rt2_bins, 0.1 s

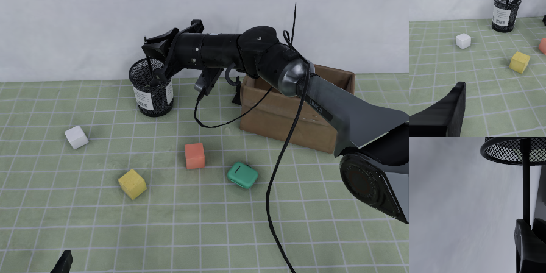R 550 135 165, 45 85 -27, -89 45 -9, 8. L 175 269 135, 92 -14 -36, -15 -99 0, 100. Camera 25 33 573, 61 1 -79, -1 -100 -2

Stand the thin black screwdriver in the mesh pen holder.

0 130 126 122 128 131 125 247 128 128 128 128 128 128 0
